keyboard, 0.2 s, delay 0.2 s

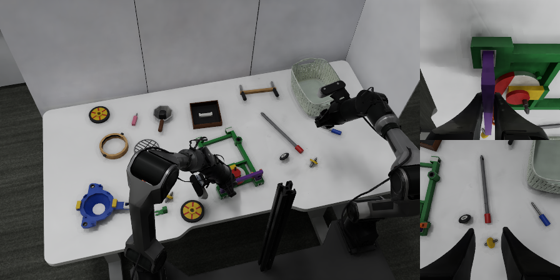R 339 1016 809, -31 84 44, 86 5 51, 27. L 70 1173 681, 45 87 18, -38 0 92, 10. Camera 1231, 0 81 58, 100 0 0

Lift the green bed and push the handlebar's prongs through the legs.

L> d1 s1 z19
